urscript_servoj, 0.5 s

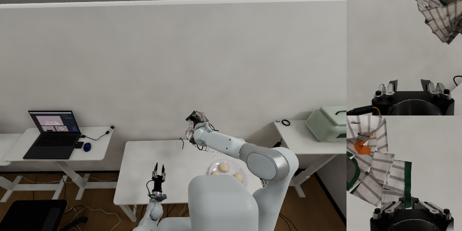R joints 92 85 -123 100 27 -27 -14, 690 -62 576, 93 4 -36, 18 81 55, 12. L joints 81 -70 -14 -109 27 -2 -22, 502 182 250, 99 -9 11, 1 -78 -63, 51. Camera -82 76 1356, 70 0 -72, -2 -100 -2
servoj([1.6023, 1.4808, -2.1505, 1.7477, 0.4712, -0.4731, -0.2514]) # right
rq_move(221) # right
servoj([1.4152, -1.2189, -0.2405, -1.9082, 0.4634, -0.0392, -0.3825]) # left
rq_move(109) # left

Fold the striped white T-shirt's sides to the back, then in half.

rq_move(255) # right
servoj([1.4137, -1.2489, -0.2574, -2.0281, 0.2590, 0.0999, -0.2290]) # left
rq_move(110) # left
